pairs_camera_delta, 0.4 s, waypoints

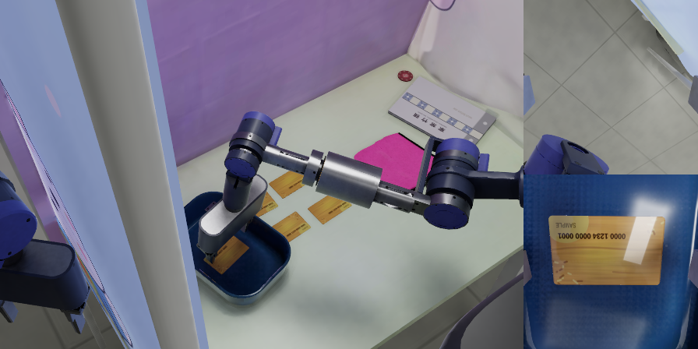R -72 140 1348, -13 51 85, 65 -60 46, 90. L -296 196 889, 0 62 78, 99 13 -11, 90. Camera 1199, 0 -61 -79

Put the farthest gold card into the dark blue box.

R: position x=+12 y=-47 z=-63 rotation rx=+0.2 ry=-0.5 rz=+0.2 | L: rotation rx=+0.0 ry=+0.1 rz=-0.1 grip=-1
